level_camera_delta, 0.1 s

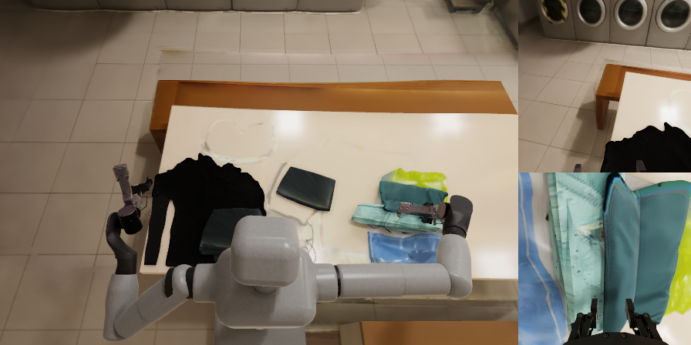R 726 1261 483, 11 94 33, 15 -35 93, 35. L -472 1115 554, -23 52 82, 96 0 27, 71. Camera 1406, 1 88 47, 100 -1 0

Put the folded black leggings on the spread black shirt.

R493464504501501502505 L500500500500500500500
